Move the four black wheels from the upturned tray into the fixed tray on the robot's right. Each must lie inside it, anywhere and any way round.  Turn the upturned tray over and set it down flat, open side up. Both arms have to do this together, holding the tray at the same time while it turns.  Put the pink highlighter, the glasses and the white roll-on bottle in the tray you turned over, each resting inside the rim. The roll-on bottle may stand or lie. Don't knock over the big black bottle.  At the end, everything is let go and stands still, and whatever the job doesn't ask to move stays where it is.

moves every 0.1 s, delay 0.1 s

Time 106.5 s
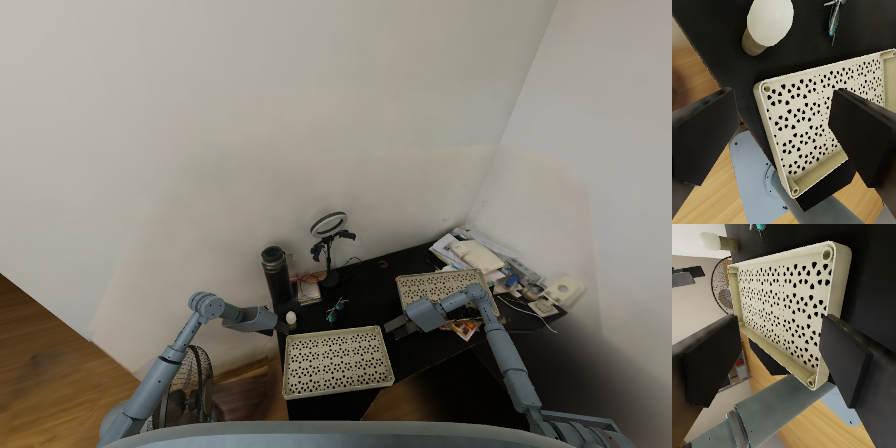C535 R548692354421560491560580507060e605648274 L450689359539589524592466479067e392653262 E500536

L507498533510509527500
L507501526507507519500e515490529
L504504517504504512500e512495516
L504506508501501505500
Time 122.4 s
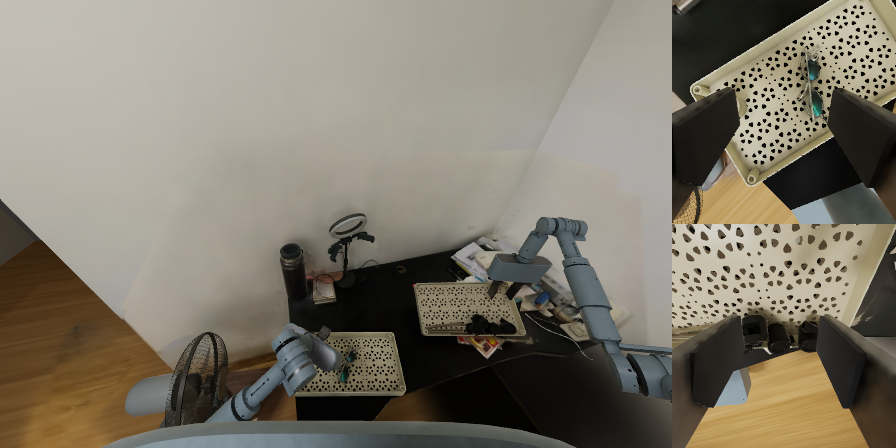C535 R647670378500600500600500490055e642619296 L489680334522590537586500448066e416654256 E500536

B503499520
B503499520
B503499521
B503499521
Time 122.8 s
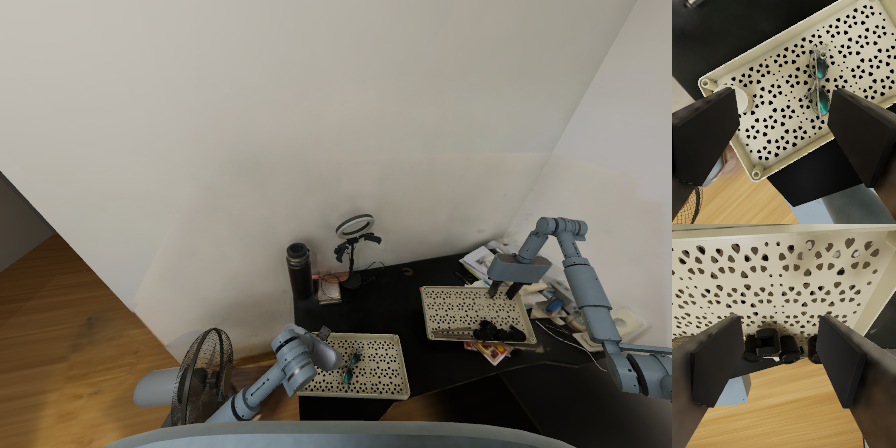C535 R647674376500600500599500489055e641624294 L489684333522590537585500447066e415658256 E500536

B503499521
B503499521
B504499520
B504499520
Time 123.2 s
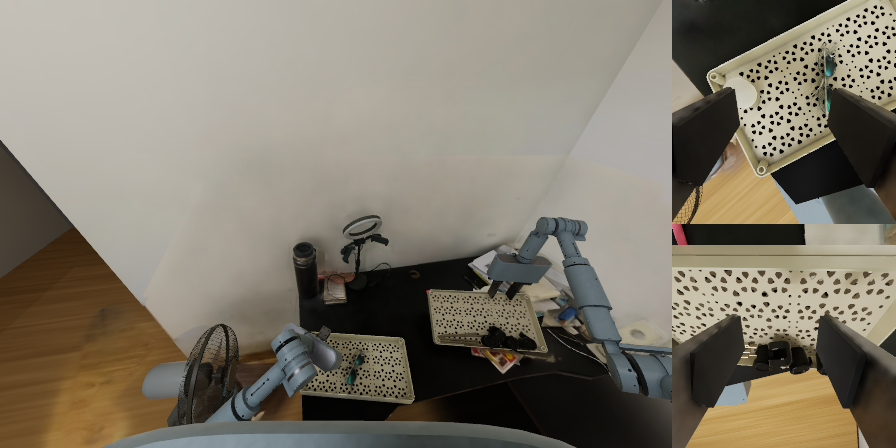C535 R646674377500600500599500490055e641624295 L489684333522590537585500448066e415658255 E500536

B503499520
B503500520
B503500521
B503500521
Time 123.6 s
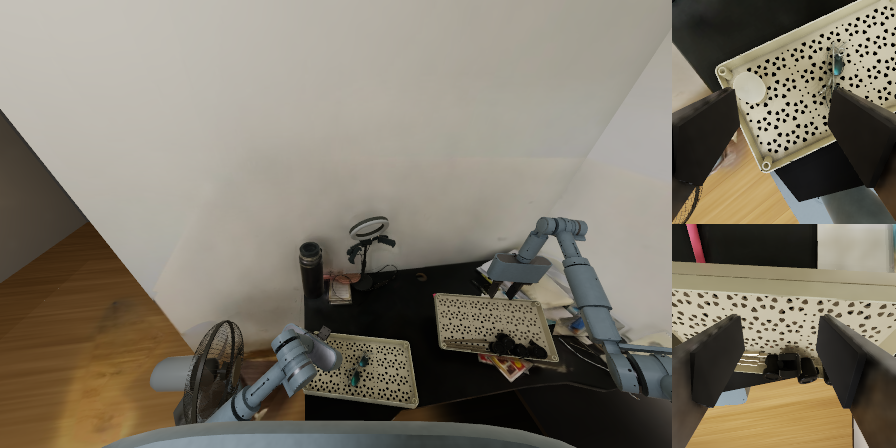C535 R648672378500600500599500490055e642622296 L490682335522590537585500448066e416657257 E500536

B503500521
B504500521
B504500521
B504500520
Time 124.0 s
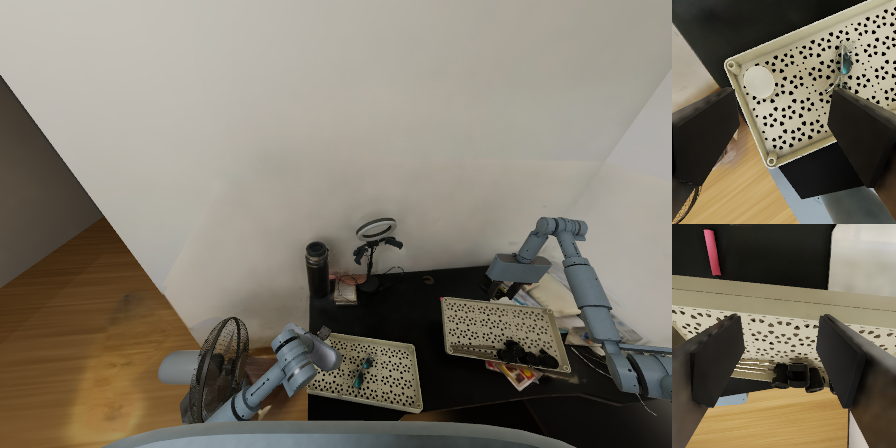C535 R647672378500600500599500490055e642622296 L490682335522590537585500448066e416657257 E500536

B503500520
B503500520
B503500520
B504500521
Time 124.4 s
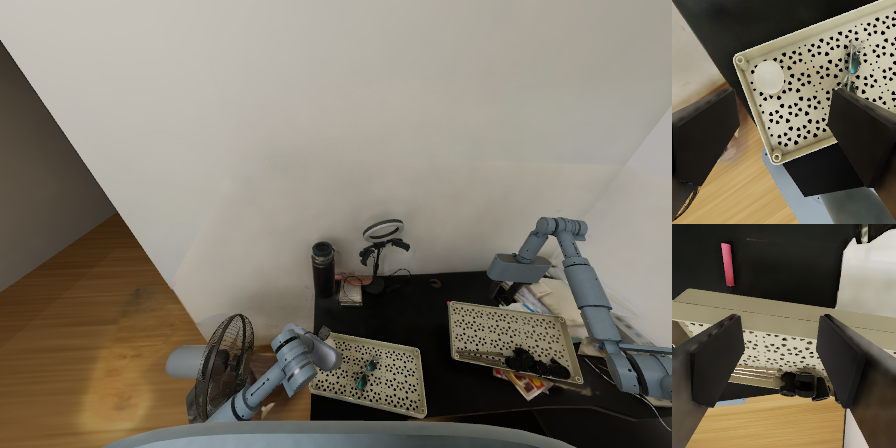C535 R648672378500600500599500490055e642622296 L490682335522590537585500448066e416657257 E500536

B504500521
B504500521
B504500521
B503500521
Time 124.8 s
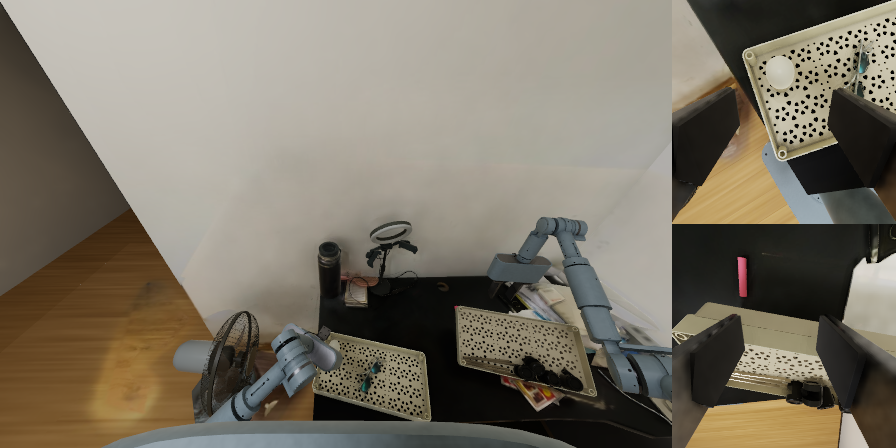C535 R648672377500600500599500489055e642622295 L490682335522590537585500447066e416657257 E500536

B503500520
B503500520
B504500520
B504500520
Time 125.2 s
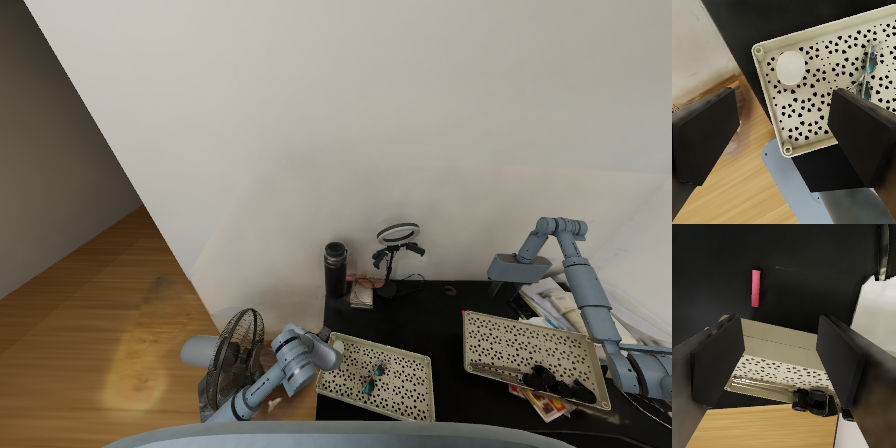C535 R648669377500600500600500490055e642619295 L490679333522590537585500448066e416654256 E500536

B504500521
B503500515
B502501510
hold
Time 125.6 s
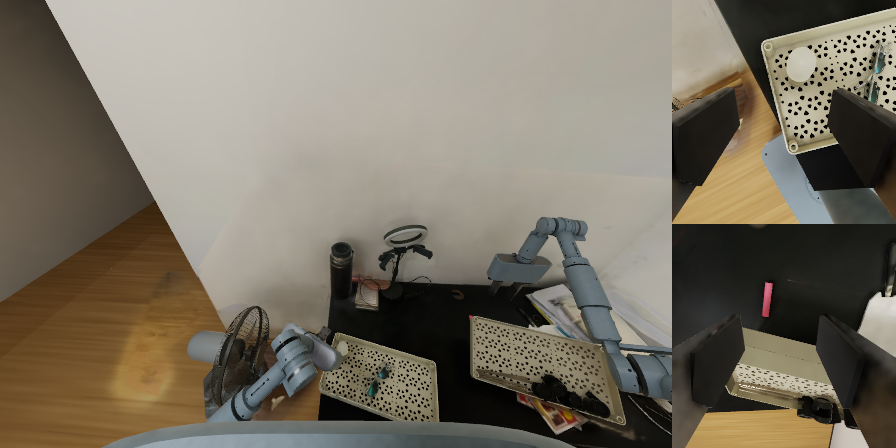C535 R648669377500600500599500490055e642619295 L490679333522590537585500448066e416654256 E500536

hold
hold
hold
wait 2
R497508500500502500485
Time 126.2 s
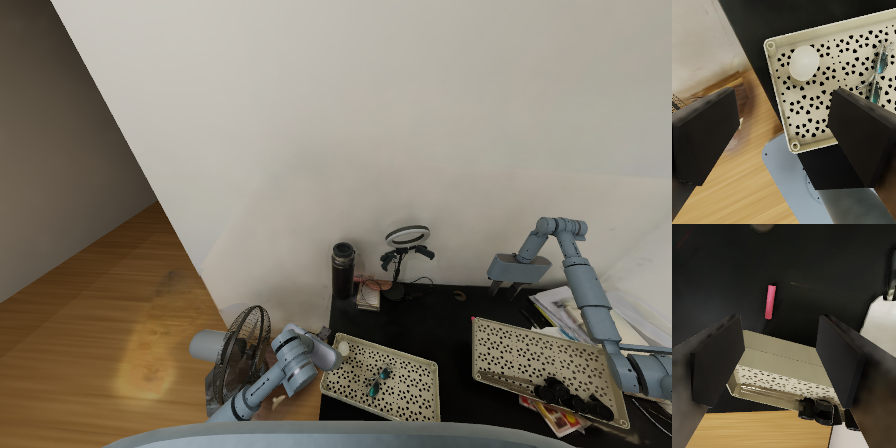C535 R648669376500600500599500490055e642619294 L491679333522590537585500447066e416654256 E500536

R494515501500504500485
R490529501500507500500
R486541501500510501500
R488547500499508501500
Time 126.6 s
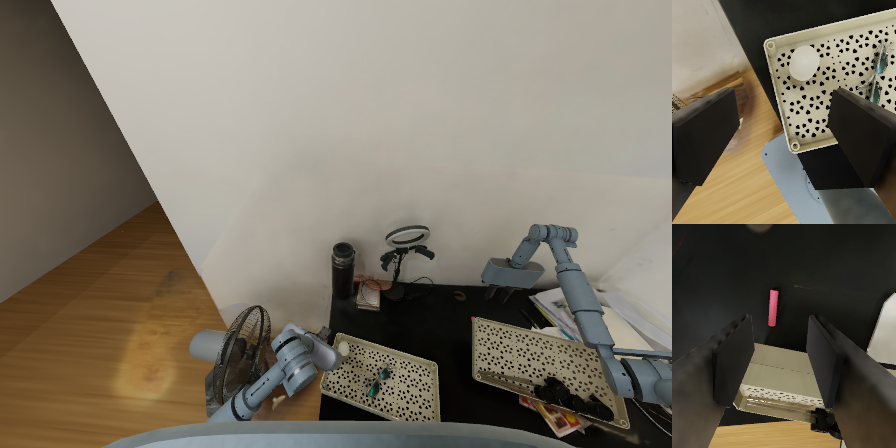C535 R645681377500600500598500479040e639623293 L491679333522590537585500447066e416654256 E500536

R491547500499506500500
R494543499499504500500
R497540499
R499528499
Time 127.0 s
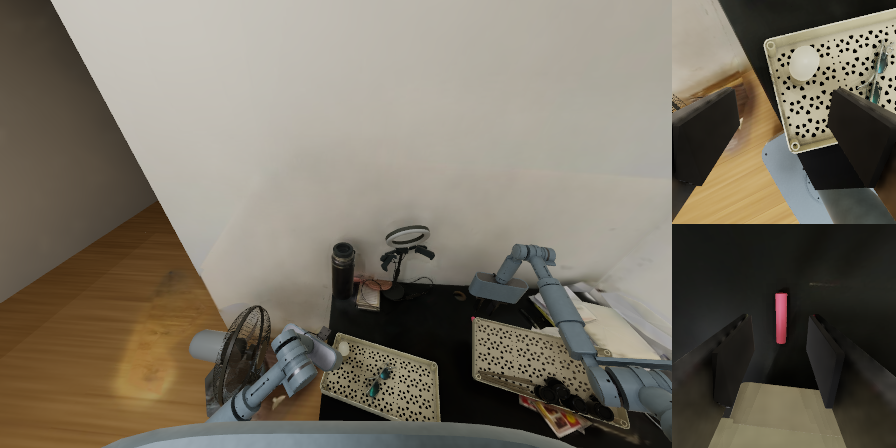C535 R643698378500600500596500473040e635627291 L491680333522590537585500447066e416654256 E500536

R499517498
R499508499
R499502500
hold
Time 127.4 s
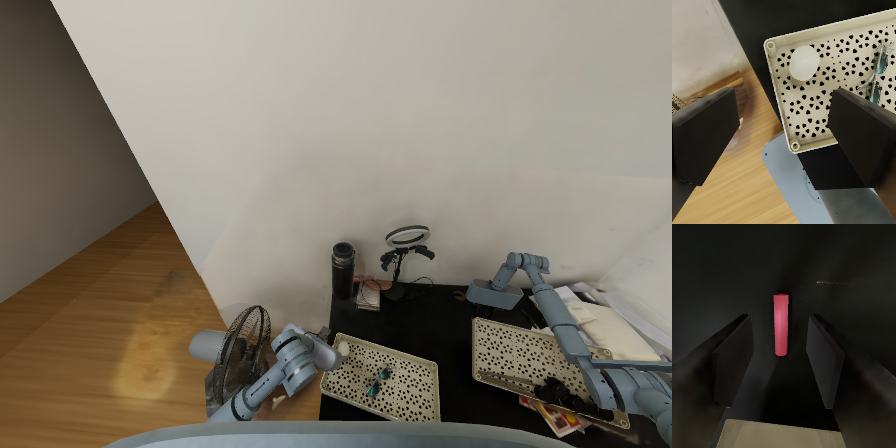C535 R642705377500600499596500473040e633628291 L491680333522590537585500447066e416654256 E500536

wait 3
R499504499
R499509498
R499517498
R499523498501499500500
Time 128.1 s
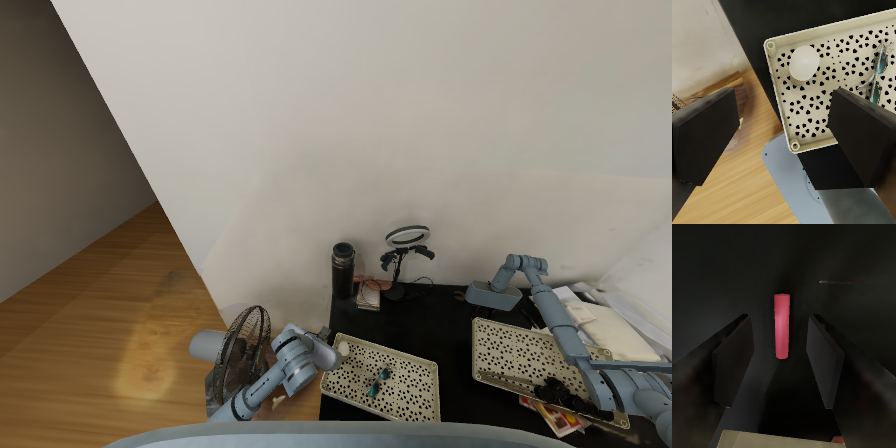C535 R642708377500600500596500473040e633629290 L491680333522590537585500447066e416654256 E500536

R499521498
R499518499
R499512500
R499506499
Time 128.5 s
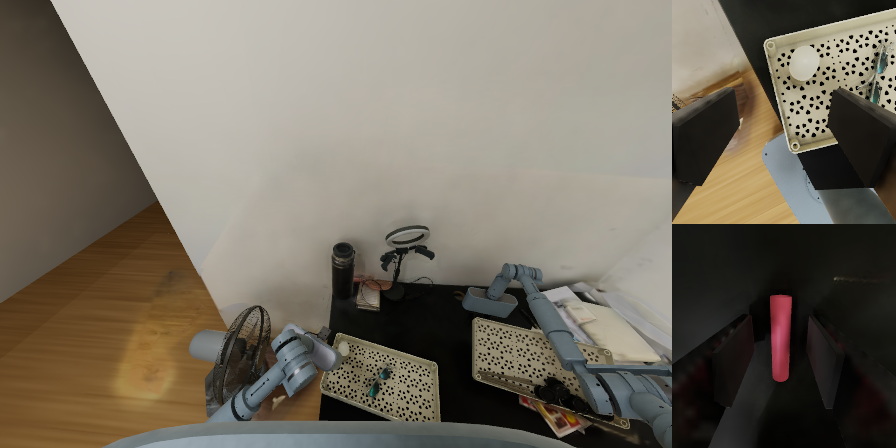C535 R642717376500600500596500474040e631630290 L491680333522590537585500447066e416654256 E500536

R500502500500500500460
R500501500500500500460
R500500500500500500477
R500500500500500500488
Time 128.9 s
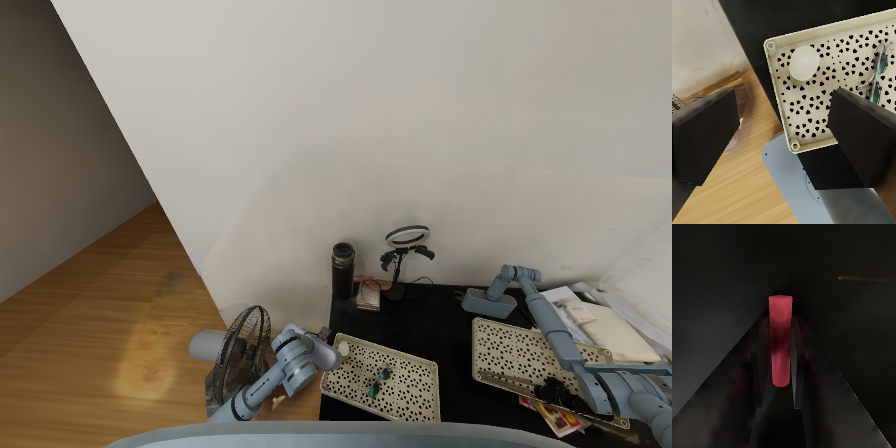C535 R642717376500600500596500474013e631630290 L491680333522590537585500447066e416654256 E500536

R500500500500500500488
R500500500500500500488
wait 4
R500497501
R500495503
R498488508
R495482513
R489476518
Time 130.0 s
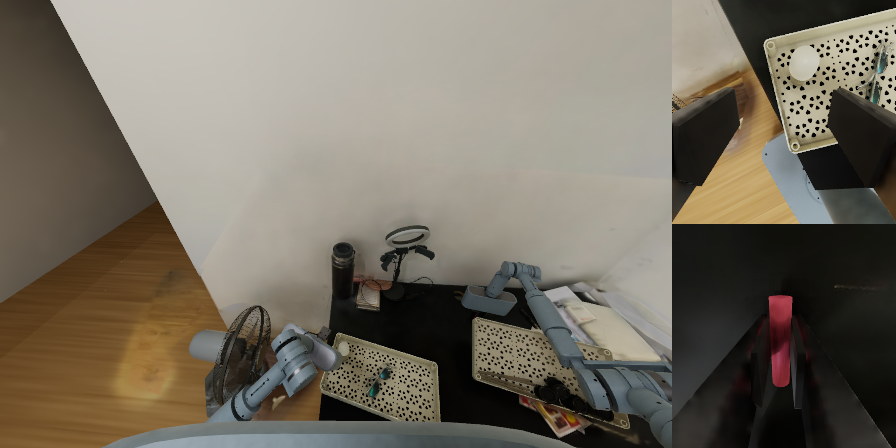C535 R641712380500600501597500474013e630628293 L491680333522590537585500447066e416654256 E500536

R483471521
R474470518
R465470514
R459470503
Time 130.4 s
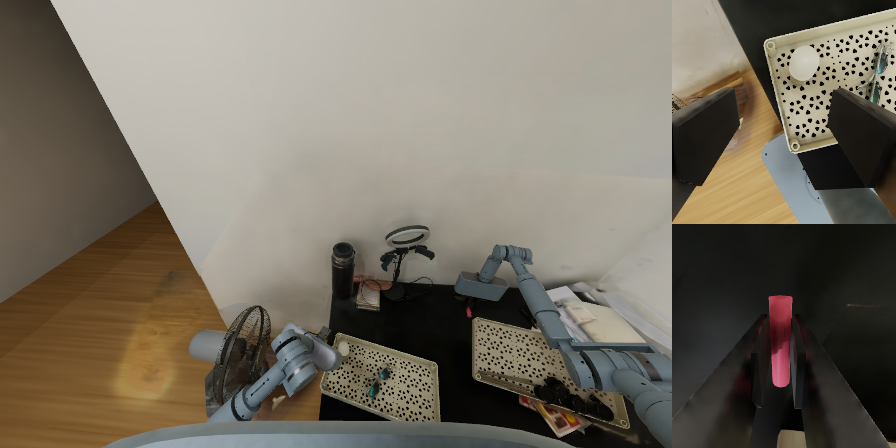C535 R630700386500600500596500474013e626626298 L491680333522590537585500447066e416654256 E500536

R456469493
R457471480500498500490
R459474469500497500490
R461482459501497500490
